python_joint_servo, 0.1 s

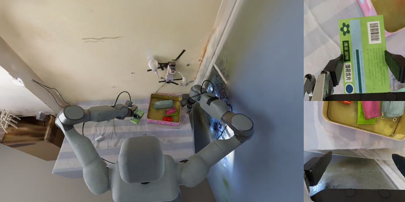R joints 58 32 -103 90 24 -21 -60, 532 -352 193, 21 1 -98, 98 3 21, 100. L joints -52 -62 112 -100 -132 21 -11, 519 60 118, 25 -30 -92, -56 -82 11, 63. Camera -108 -35 1357, 53 -3 -85, -8 -100 -1
right.servo_j([1.020, 0.555, -1.799, 1.574, 0.419, -0.366, -1.051])
right.gripper.move(0.100)
left.servo_j([-0.916, -1.084, 1.946, -1.741, -2.302, 0.375, -0.194])
left.gripper.move(0.063)

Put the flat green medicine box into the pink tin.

left.servo_j([-0.881, -1.151, 1.900, -1.707, -2.414, 0.349, -0.273])
left.gripper.move(0.022)
